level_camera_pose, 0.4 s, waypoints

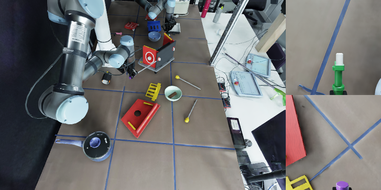R -76 845 754, 4 100 2, -69 1 73, 19. L 264 950 1464, 1 100 -1, -96 1 -27, 15. Camera 1024, 1 82 57, 100 -1 0
R481711439504600502431501573019 L566738616501600499404501473015

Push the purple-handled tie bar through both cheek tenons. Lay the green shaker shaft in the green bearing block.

R482711437503600502431501572000 L566738616501600499404501473000
